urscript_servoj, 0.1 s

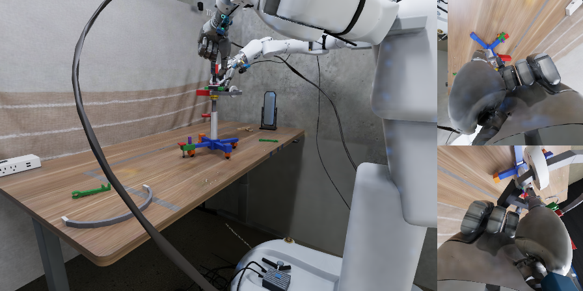R joints 36 -62 -96 -110 25 -12 25, 566 -44 277, -20 37 -91, -96 -26 11, 11, tips -45 -152 230, -43 -168 230, -20 -142 134, 1 -143 131, 21 -149 123. L joints 36 81 -1 -140 3 10 -56, 446 173 349, 8 12 -99, 95 -30 4, 22, tips -64 149 218, -63 180 218, -32 149 122, -11 151 120, 9 157 112. Camera -16 916 329, 50 -82 -27, -85 -52 0
servoj([0.6354, -1.0848, -1.6776, -1.9216, 0.4339, -0.2075, 0.4308]) # right
rq_move(226) # right
set_thumb([-0.045, -0.152, 0.230]) # right
set_index([-0.043, -0.168, 0.230]) # right
set_middle([-0.020, -0.142, 0.134]) # right
set_ring([0.001, -0.143, 0.131]) # right
set_little([0.021, -0.149, 0.123]) # right
servoj([0.6295, 1.4152, -0.0260, -2.4455, 0.0534, 0.1793, -0.9701]) # left
rq_move(197) # left
set_thumb([-0.064, 0.149, 0.218]) # left
set_index([-0.063, 0.180, 0.218]) # left
set_middle([-0.032, 0.149, 0.122]) # left
set_ring([-0.011, 0.151, 0.120]) # left
set_little([0.009, 0.157, 0.112]) # left

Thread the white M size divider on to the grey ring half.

servoj([0.6084, -0.9647, -1.6655, -1.6225, 0.4077, 0.1122, 0.5561]) # right
rq_move(255) # right
servoj([0.9876, 1.2793, -0.3572, -2.3707, 0.2043, 0.0280, -1.0795]) # left
rq_move(191) # left
set_thumb([-0.064, 0.150, 0.218]) # left
